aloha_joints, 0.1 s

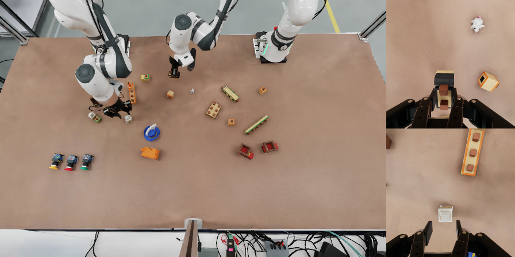R joints 67 13 -44 -143 21 153 162, 442 -364 74, 1 0 -100, -40 92 -1, 46. L joints -110 36 38 -112 -49 146 -124, 185 -106 82, -3 -23 -97, 100 -8 -1, 31. Camera 826 28 928, -33 -2 -94, 0 100 -2
[-1.927, 0.634, 0.660, -1.958, -0.861, 2.544, -2.163, 0.35, 1.162, 0.233, -0.766, -2.498, 0.368, 2.672, 2.834, 0.52]

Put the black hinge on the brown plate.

[-1.918, 0.544, 0.699, -2.028, -0.828, 2.526, -2.066, 0.00, 1.162, 0.233, -0.766, -2.498, 0.368, 2.672, 2.834, 0.51]
